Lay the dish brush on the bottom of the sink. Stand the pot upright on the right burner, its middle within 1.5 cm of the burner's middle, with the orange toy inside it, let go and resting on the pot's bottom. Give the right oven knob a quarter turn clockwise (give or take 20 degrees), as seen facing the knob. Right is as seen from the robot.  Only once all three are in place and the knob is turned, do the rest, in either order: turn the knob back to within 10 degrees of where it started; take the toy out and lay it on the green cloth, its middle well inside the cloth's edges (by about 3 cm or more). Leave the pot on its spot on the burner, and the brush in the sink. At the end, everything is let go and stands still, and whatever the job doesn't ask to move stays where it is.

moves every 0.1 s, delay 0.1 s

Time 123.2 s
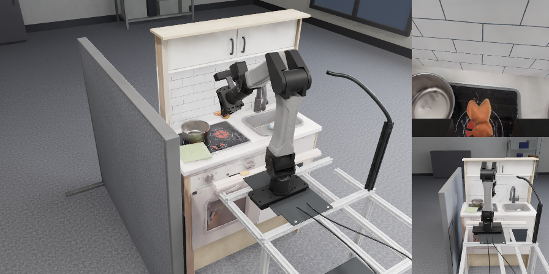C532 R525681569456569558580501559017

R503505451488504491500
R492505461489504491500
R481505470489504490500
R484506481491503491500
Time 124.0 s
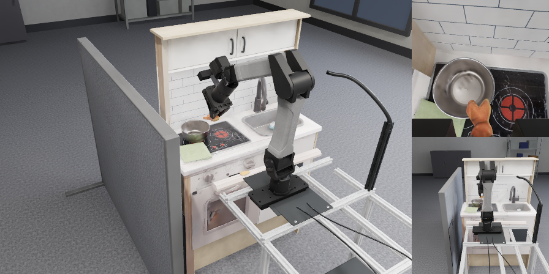C532 R513677555463580548581502559017

R467523517497501495500
R475524518498502496500
R480531517499501496500
R482533516
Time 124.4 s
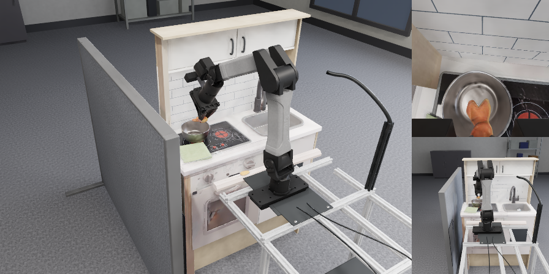C532 R504681559466583544580502560017

R484531515501500498500
R484529516
R485524515
R486520515503500500500
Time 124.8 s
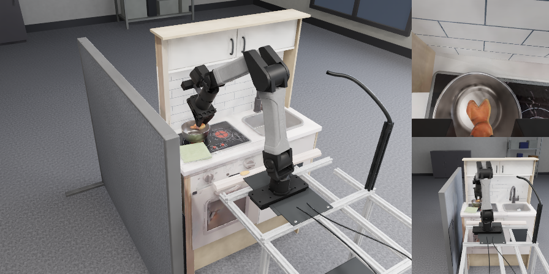C532 R502690561468585541580501560017

R487517513
R488516512
R490516510
R490516509
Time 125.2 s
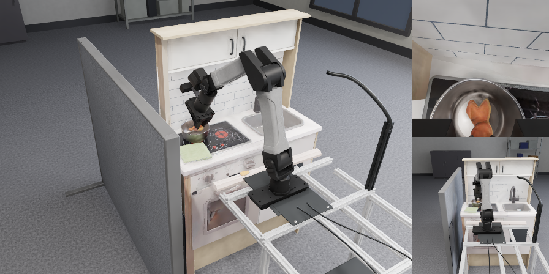C532 R500693563468585541580501560017

R492515508
R493513506
R495514503500500498518
R497515500498500497518
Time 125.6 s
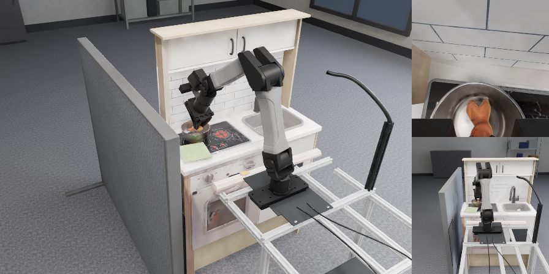C532 R500694564467584542580502560018

R498515499498500497514
R498514499499500497500
R498513499499500497500
R498514499499500497500
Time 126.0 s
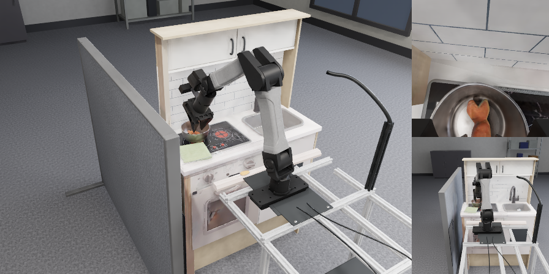C532 R499694564467585542580502560035

R498513499499500497500
R498513499499500497500
R498512499
R498507500
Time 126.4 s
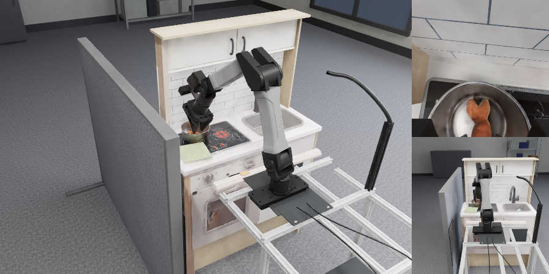C532 R499697563468586541580501560035

R498501502
R499498503
R499498503
R498499502
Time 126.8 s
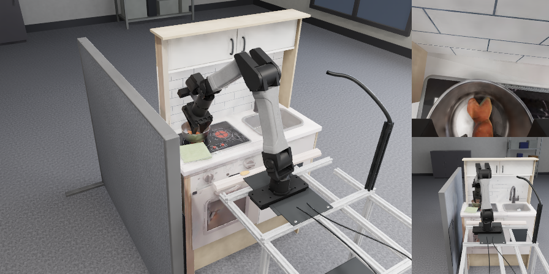C532 R499698563470586540580500560035

R498499502
R498499502
R499499501
hold
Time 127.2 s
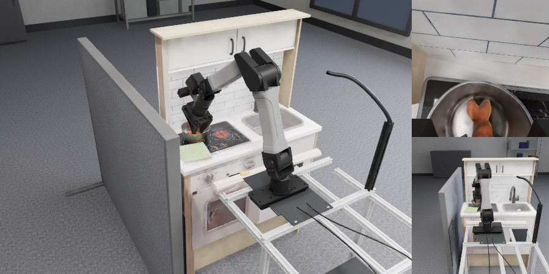C532 R499698563470586541580500560035

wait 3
R503493495498500500500
R506486490497501500500
R508473485497501502500
R511460481498500503500
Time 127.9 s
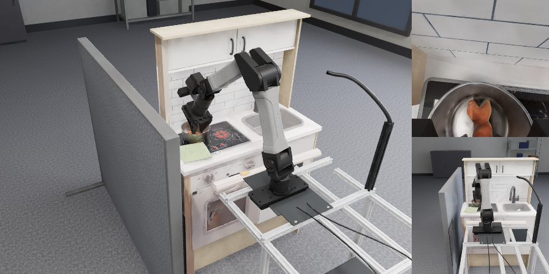C532 R499698563470586541581500559035

R512451490501501509500
R514452500504503513500
R518470505503504513500
R524489507500505511500
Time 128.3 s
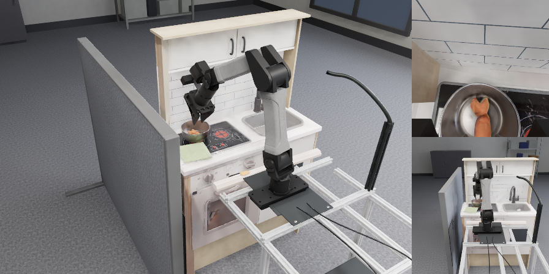C532 R501684564463581546582504558035

R522500504499504509500
R515501500498502508500
R510498498499501507500
R508494497500500506500
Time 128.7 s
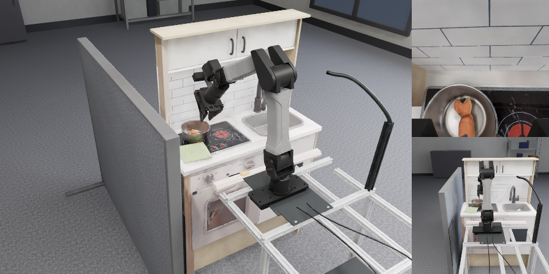C532 R507684567462579548585509552035

R510494497500501505500
R512496496500501504500
R513498495499501503500
R512499494499501503500
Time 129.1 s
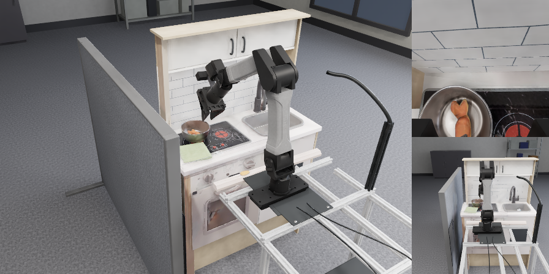C532 R509684568461578549585511551035

R510498494499501503500
R508497494
R506495494
R505494494
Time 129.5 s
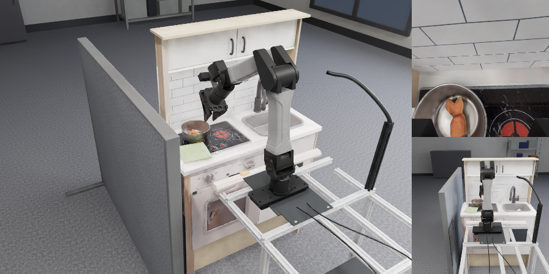C532 R511685568461578549586512550035

R504495493
R505495493
R505495493
R504496495
R502497497
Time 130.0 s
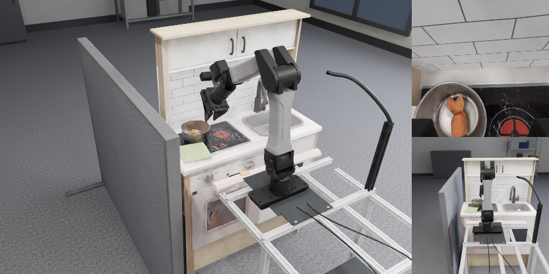C532 R512684567460577549586513550035

R500501497
R500503497
R501502498
hold
